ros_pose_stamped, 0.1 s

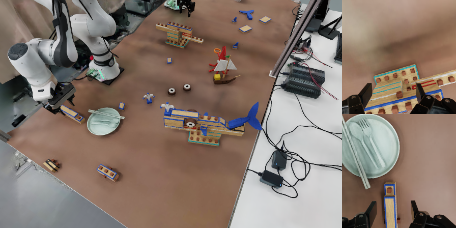R 114 -927 157, -1 3 -100, -3 -100 -3, 60. L 261 87 197, -2 0 -100, 97 -25 -2, 74. Camera 838 -1160 901, -28 50 -82, 88 48 -1
right_pose: {position: {x: 0.1138, y: -0.9270, z: 0.1569}, orientation: {x: -1.000, y: 0.016, z: 0.005, w: 0.015}}
right_gripper: {position: 0.0595}
left_pose: {position: {x: 0.2611, y: 0.0865, z: 0.1973}, orientation: {x: -0.791, y: -0.612, z: 0.009, w: 0.005}}
left_gripper: {position: 0.0742}

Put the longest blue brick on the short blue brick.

right_pose: {position: {x: 0.0903, y: -0.9091, z: 0.1476}, orientation: {x: -1.000, y: 0.003, z: -0.003, w: 0.001}}
right_gripper: {position: 0.0597}
left_pose: {position: {x: 0.2614, y: 0.0867, z: 0.1972}, orientation: {x: -0.791, y: -0.612, z: 0.008, w: 0.005}}
left_gripper: {position: 0.0744}
